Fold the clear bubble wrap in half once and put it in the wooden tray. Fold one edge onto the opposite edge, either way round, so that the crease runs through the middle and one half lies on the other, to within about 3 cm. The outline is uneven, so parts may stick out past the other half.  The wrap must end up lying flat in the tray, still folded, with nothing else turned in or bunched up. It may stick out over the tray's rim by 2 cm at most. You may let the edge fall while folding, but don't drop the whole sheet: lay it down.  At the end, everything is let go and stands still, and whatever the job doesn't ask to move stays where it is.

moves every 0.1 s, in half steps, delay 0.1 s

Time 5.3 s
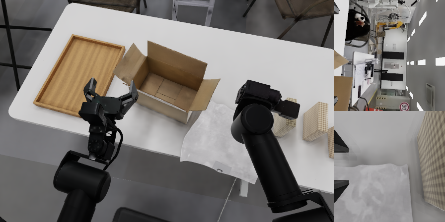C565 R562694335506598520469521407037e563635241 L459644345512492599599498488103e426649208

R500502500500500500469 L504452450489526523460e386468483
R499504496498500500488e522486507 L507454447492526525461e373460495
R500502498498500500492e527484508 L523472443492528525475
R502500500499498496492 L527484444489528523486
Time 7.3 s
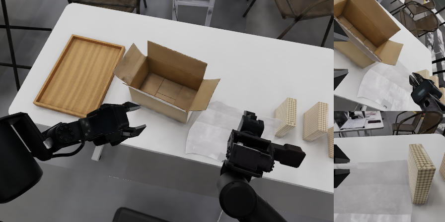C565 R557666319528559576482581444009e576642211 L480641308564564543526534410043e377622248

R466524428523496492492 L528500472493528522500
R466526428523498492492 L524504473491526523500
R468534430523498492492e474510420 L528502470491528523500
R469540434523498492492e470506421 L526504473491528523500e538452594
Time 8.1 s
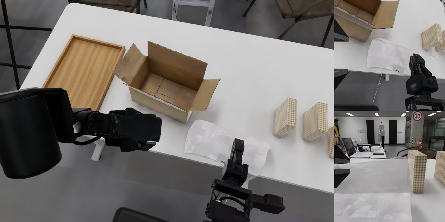C565 R549671299533528590494596472009e569646186 L488642298555582518491527404043e386611276

R485526475
R489524480e496498483 Le491478506
R489524482e496498483 Le489472507
R492526484 L500498506
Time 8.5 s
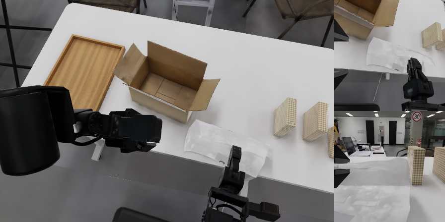C565 R547675295533529590494596472009e567646182 L487642298554582518491527404043e385609277

R492522485
R493520487 L501502496
R492520485 L501502496e489470505
R492520485 Le487466507
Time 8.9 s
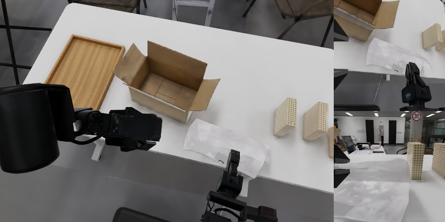C565 R547677293533529590494596472009e566646181 L488643297555582517490527404043e385607277

R493516489 L498496507
R494512493
R495508495
R495508495
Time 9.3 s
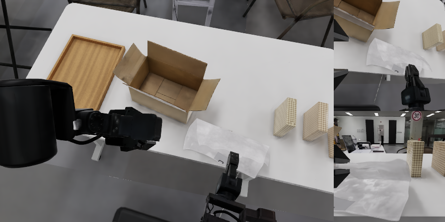C565 R547678292533529590494596472009e565646180 L488642298554582518490527404043e384605278

R495508497
R495508497
R497504497
R498504499
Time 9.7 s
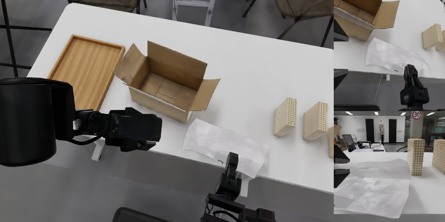C565 R546679292532530590493595471009e566646180 L488642298555582518491527404043e384604278

R500502498
hold
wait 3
R497498497502500500522
R496496491502498500522
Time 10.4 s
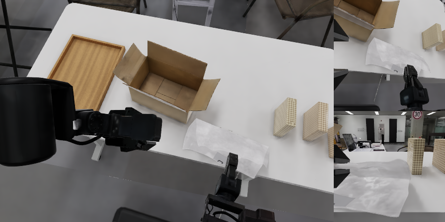C565 R546679292532530590493595471010e566645180 L488642298555582518491527404043e384604279

R499484478500498500518 L524514496499504502500
R500486482500500500506 L524514496e525502525
R498496492 L515506494e510492514
L499498504
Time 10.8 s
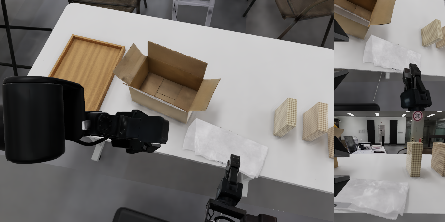C565 R546677289532529590494596472029e567644178 L491644298554583516489526404043e387605281

hold
hold
hold
hold
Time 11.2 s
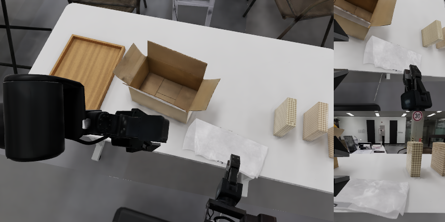C565 R546677289532529590493596472029e567644178 L490644298554583516489526404043e386604281

hold
hold
hold
hold
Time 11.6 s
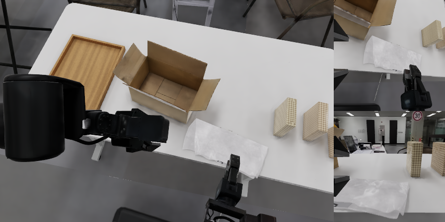C565 R546677289532529590493596472029e567645178 L490644298554583516489526404043e386604281

hold
hold
hold
hold
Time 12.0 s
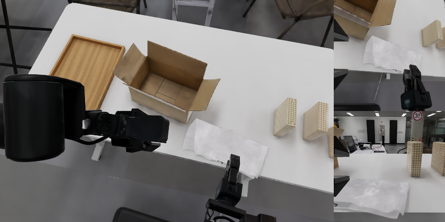C565 R546677289532529590493596472029e568644178 L490644298554583516489526404043e387604282

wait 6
R522494497 L524514496497506505500
R542488494 L546526493496510507500
R574474492 L583544485495518512500
R594468489 L603558482494522516500e621504571
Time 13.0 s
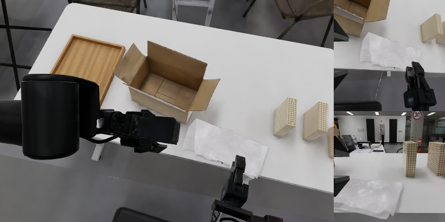C565 R551676288532530590493595471029e572642176 L497647297552585512483524404043e395606287

R606462488 L614568478492526516500e631488568
R604462488 L610570487494526518500
R602462489e565430463 L598578488494522518500
R602460489e559424465 L590582490497516513500
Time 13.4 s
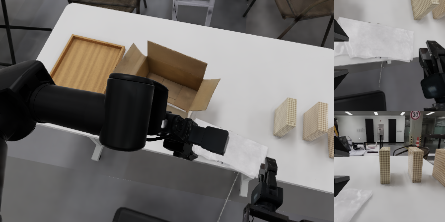C565 R574670285531530590493595471029e589628171 L522662293542591498463515409043e422607298

R604462486 L573590494498508509500
R604460486 L563594495
R582466490 L546590495
R560472493 L535580493
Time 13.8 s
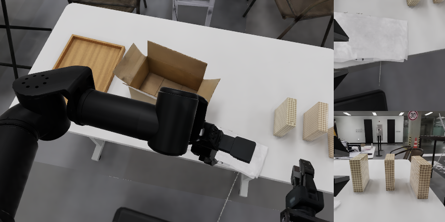C565 R592665282532530590492595471029e599615166 L535677293540592496459514410043e436609299

R528486497 L524560496
R509490502 L518546498
R499496502 L510524498
R499494502 L503512497
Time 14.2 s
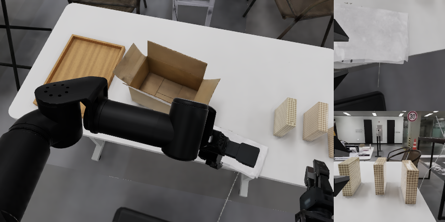C565 R597663281532530590493595471029e602608165 L540687293539592496459513410043e442613296

R499494502 L501504498
R499494502e495504495 L500504498
Re495504495 L500504498
L500504498
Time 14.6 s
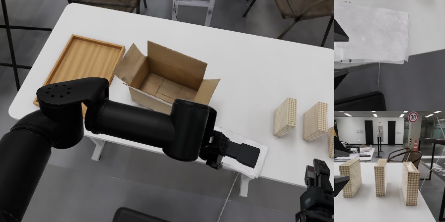C565 R597662282532529590493596472029e602608165 L540687293539592496459513410043e442614296

hold
hold
hold
hold
hold
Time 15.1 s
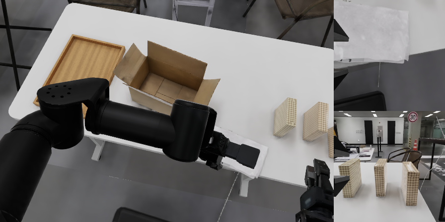C565 R597662282532529590493596472029e602608164 L540688292539592496459513410043e442614296

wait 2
L500506500501498498500
L500512498
L497510497
L498510500
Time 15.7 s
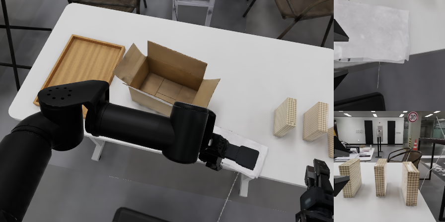C565 R597662282532529590493596472029e602608164 L540689292540592497460514410043e442615295

L497514503
L496516501
L498516500
L499516502
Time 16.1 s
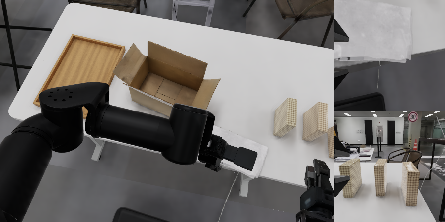C565 R597662282532529590493596472029e602608164 L540692292540592497460514410043e442616295

L498516500
L500514500
L500516498
L500500500
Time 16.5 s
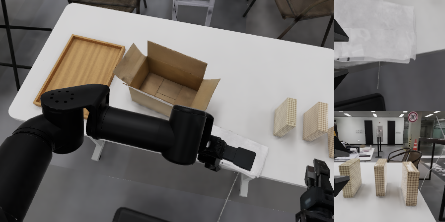C565 R597662282532529590493596472029e602608164 L540694292540591497460515410043e442617294

L500500500500500500500
hold
hold
hold
L498502500500500500460
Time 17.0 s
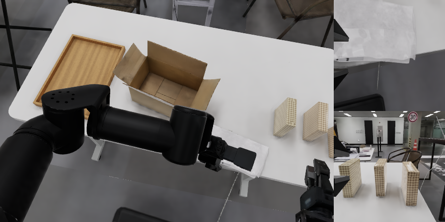C565 R597662282532529590493596472029e602608164 L541694292541591497460515410043e442617294

L498502500500500500460
L495504495499500502468
L494506500499500502479
L494506500499500502481
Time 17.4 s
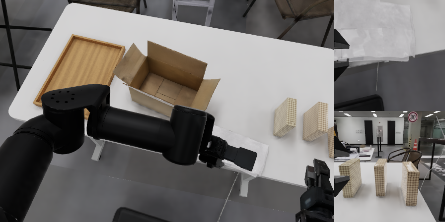C565 R597662282532529590493596472029e602608164 L542693292541591497460516410019e442617294

L494506500499498502481
L492506502500498502483
L493506504500498502484
L493506504500500502485
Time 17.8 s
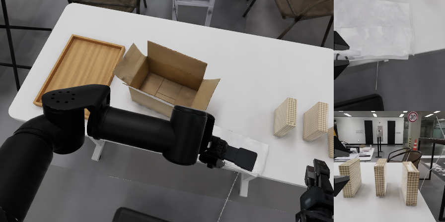C565 R597662282532529590493596472029e602608164 L542693292541591497460515410015e442617294

L493506504500500502486
L493506504
L493506504
L493506504
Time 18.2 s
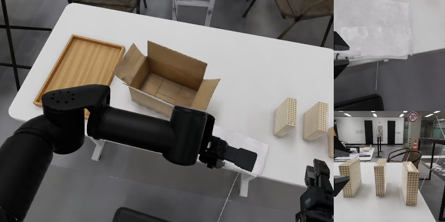C565 R597662282532529590493596472029e602608164 L542693292542591497459515410014e442617294

L493506504
L493490504
L493476504
L495454505500498502488
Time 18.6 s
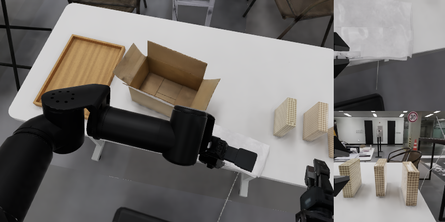C565 R597662282532529590493596472029e602608164 L540692292540592497459515410012e442616295

L501436506500500500489
L505452505500500498489
L504480507
L500496502
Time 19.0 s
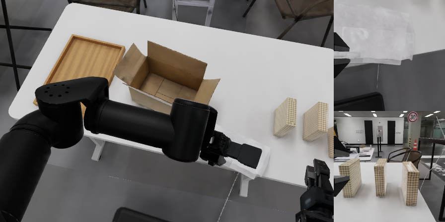C565 R597662282532529590493596472029e602608164 L541685292540592497460514410011e442613296

L500496502
L500496502
L500496502
L500496502
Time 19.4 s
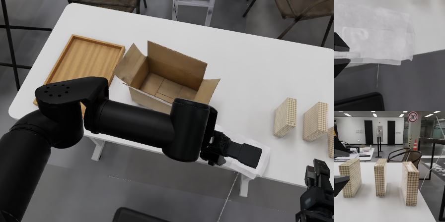C565 R597662282532529590493596472029e602608164 L541684292540592497460514410011e442613296

hold
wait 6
L501514504
L502524508
L500528506
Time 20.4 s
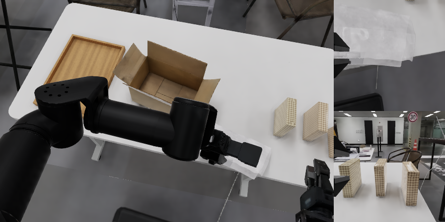C565 R597662282532529590493596472029e602608164 L541685293541591497460515410011e442613296

L500526500
L501516496
L501512498
L505512503
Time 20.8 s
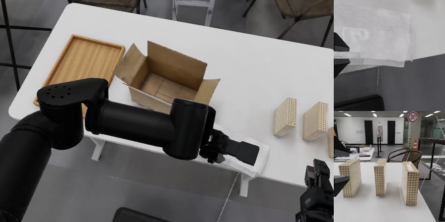C565 R597662282532529590493596472029e602608164 L541688295541591497460515409011e442614296

L506514507
L504514507
L503512505
L502508501
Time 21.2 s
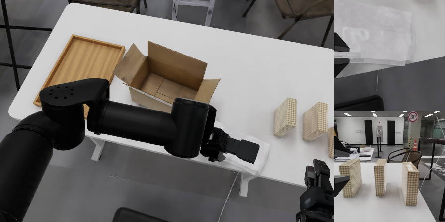C565 R597662282532529590493596472029e602608164 L542690296541591497460515409011e443614296

L501504498
L501502496
L501502496
L501502496
L501502496
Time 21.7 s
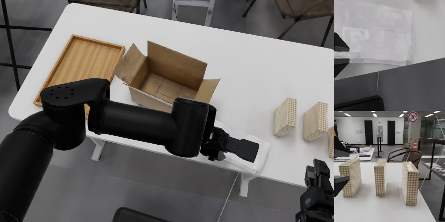C565 R597662282532529590493596472029e602608164 L542691297540591497460515409011e443614295

hold
hold
hold
L500500500500500500531
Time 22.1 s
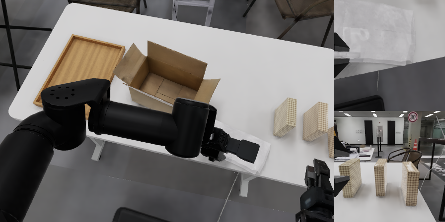C565 R597662282532529590493596472029e602608164 L542691296540591497460515410011e443615295

L500500500500500500531
L500500500500500500525
L500500500500500500508
hold
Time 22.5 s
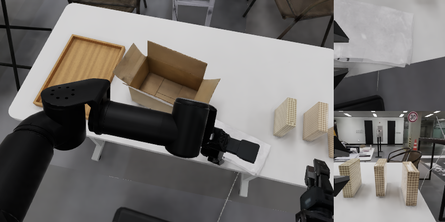C565 R597662282532529590493596472029e602608164 L542691296540591497460515410040e443615295

hold
hold
hold
L501496496500498500500
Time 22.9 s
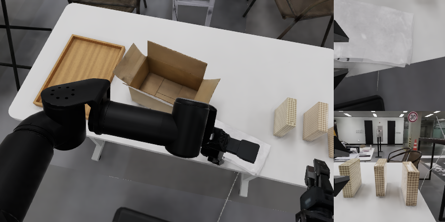C565 R597662282532529590493596472029e602608164 L542691296540591497460515410040e443615295

L500492494500494500500
L504486491500492500500
L506486492500492500500
L507490494
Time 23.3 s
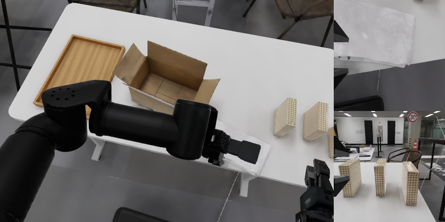C565 R597662282532529590493596472029e602608164 L542690296539592499463515408040e444615295

L503496497
hold
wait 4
L499504504498506500500
L500510506498512500500
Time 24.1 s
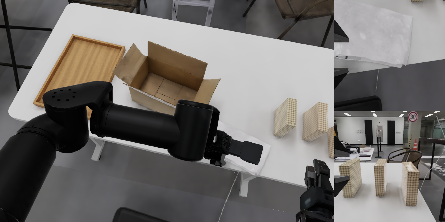C565 R597662282532529590493596472029e602608164 L543689294540592498464514408040e444616295

L496510516502510501500
L495512512
L498514507
L497512505
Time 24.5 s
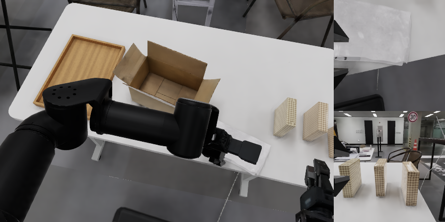C565 R597662282532529590493596472029e602608164 L543690296540592496459514410040e444614295

L498512500
L500514500
L500514498
L498514499
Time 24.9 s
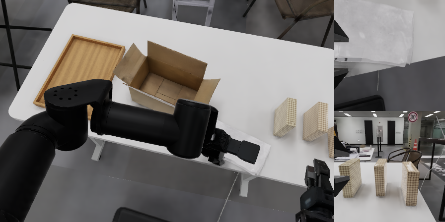C565 R597662282532529590493596472029e602608164 L543693296540592496459514410040e445615295

L498514500
L498512500
L498516500
L500500500
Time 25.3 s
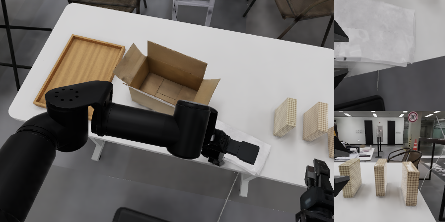C565 R597662282532529590493596472029e602608164 L543694296540591496459514410040e445615295

L500500500500500500500
hold
hold
L497504503
